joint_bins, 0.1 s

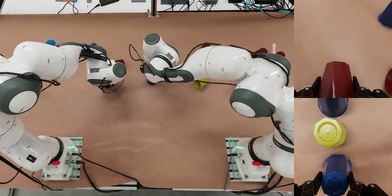R joints 53 40 -2 -92 1 132 60, 439 9 64, 1 -2 -100, -17 -99 2, 54. L joints -30 18 -8 -137 51 137 -141, 417 315 37, 26 45 -86, 86 -52 -2, 63. Camera -52 24 1048, 33 2 -94, 0 -100 -2

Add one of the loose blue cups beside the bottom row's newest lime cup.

128 128 128 128 128 128 128 43 128 128 128 128 128 128 128 67
